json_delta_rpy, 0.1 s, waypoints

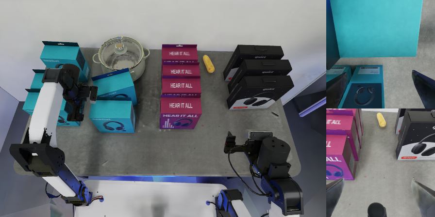R 214 -294 316, 79 2 -61, 3 -100 0, 88. L 344 322 189, 1 1 -100, -100 -4 -1, 87. Camera -9 -2 945, 44 -2 -90, 3 -100 4

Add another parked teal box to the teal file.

{"right": {"position": {"x": -0.5, "y": 0.5, "z": 0.4}, "rotation": {"roll": -0.4, "pitch": 0.0, "yaw": 0.2}}, "left": {"position": {"x": 0.4, "y": -3.2, "z": -0.2}, "rotation": {"roll": -0.2, "pitch": 0.5, "yaw": -0.4}, "grip": 1.00}}
